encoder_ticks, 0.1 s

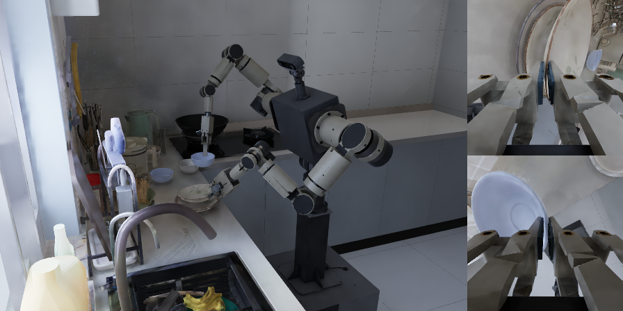R joints 59 78 99 91 1 32 30, 489 -272 145, 18 25 -95, -55 -78 -31, 5. L joints -141 -102 124 -98 -32 88 -75, 587 88 87, 24 -68 -70, 31 -63 71, 5. Base. Camera 1086 1556 832, -36 -87 -34, -93 38 0
2719,2933,3172,3081,2062,2413,2387,5,448,892,3461,936,1683,3055,1200,5,0,0,2048

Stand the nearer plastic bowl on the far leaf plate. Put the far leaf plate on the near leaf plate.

2719,2933,3172,3081,2062,2413,2387,0,455,893,3462,939,1686,3047,1205,0,0,0,2048
